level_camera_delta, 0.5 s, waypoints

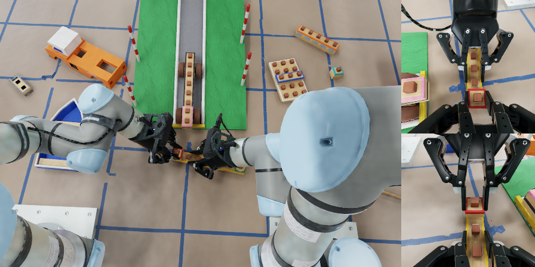R -12 881 292, -70 70 15, 21 1 98, 32. L -62 853 300, 56 82 -12, -22 0 -98, 31. Camera 900, 1 92 39, 100 -1 0

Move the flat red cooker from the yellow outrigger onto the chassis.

R500500500500500500473 L500498500500500500469
